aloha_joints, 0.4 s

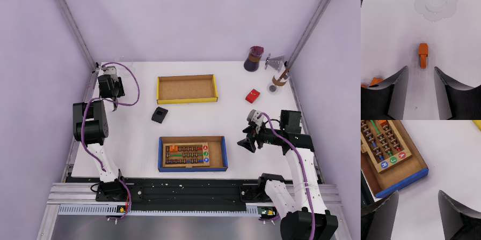R joints -7 46 41 -51 -54 -51, 191 -207 171, 41 78 -47, 88 -47 -1, 58. L joints 9 114 64 24 2 1, 529 383 61, 90 9 -43, 10 -99 0, 37. Camera -179 25 966, 49 2 -87, 1 -100 -2
[0.149, 1.986, 1.116, 0.414, 0.039, 0.009, 0.44, -0.129, 0.795, 0.717, -0.898, -0.948, -0.892, 0.68]

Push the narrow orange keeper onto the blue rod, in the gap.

[0.151, 2.119, 0.926, 0.956, 0.056, 0.004, 0.44, -0.129, 0.795, 0.717, -0.898, -0.948, -0.892, 0.68]
